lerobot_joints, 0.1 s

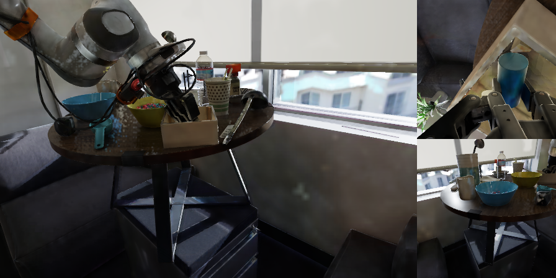R joints -25 -4 2 -136 -40 151 28, 517 -256 25, 22 -44 -87, 35 87 -35, 29. Camera 74 -625 235, 74 55 -38, 58 -82 -6
{"j1.pos": -24.6, "j2.pos": -3.8, "j3.pos": 1.7, "j4.pos": -136.0, "j5.pos": -40.3, "j6.pos": 150.8, "j7.pos": 28.5, "grip.pos": 33}

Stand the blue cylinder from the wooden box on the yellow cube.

{"j1.pos": -22.7, "j2.pos": -10.1, "j3.pos": 2.2, "j4.pos": -136.3, "j5.pos": -34.1, "j6.pos": 144.6, "j7.pos": 23.9, "grip.pos": 0}
